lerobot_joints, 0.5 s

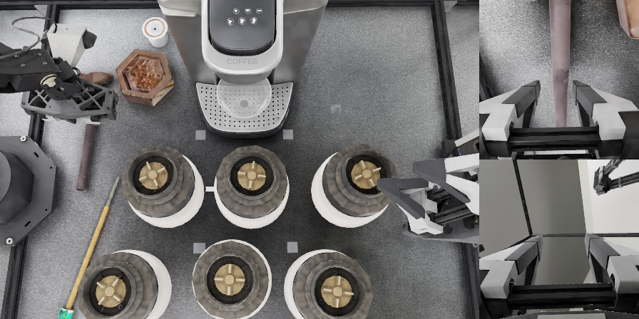R joints 48 -29 63 55 -84 56, -58 -166 359, 25 88 40, -13 44 -89, 46. L joints 39 -11 56 5 48 -52, 136 310 38, 3 7 -100, -5 -100 -7, 36. Camera -163 -2 805, 27 2 -96, 0 -100 -2
{"right_j1.pos": 47.9, "right_j2.pos": -29.2, "right_j3.pos": 63.4, "right_j4.pos": 55.2, "right_j5.pos": -83.7, "right_j6.pos": 55.7, "right_grip.pos": 64, "left_j1.pos": 39.0, "left_j2.pos": -11.4, "left_j3.pos": 56.3, "left_j4.pos": 4.8, "left_j5.pos": 48.2, "left_j6.pos": -51.7, "left_grip.pos": 50}

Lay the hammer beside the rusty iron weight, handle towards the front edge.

{"right_j1.pos": 47.9, "right_j2.pos": -29.2, "right_j3.pos": 63.4, "right_j4.pos": 55.2, "right_j5.pos": -83.7, "right_j6.pos": 55.7, "right_grip.pos": 65, "left_j1.pos": 41.0, "left_j2.pos": -23.9, "left_j3.pos": 44.0, "left_j4.pos": 3.6, "left_j5.pos": 72.4, "left_j6.pos": -47.5, "left_grip.pos": 50}
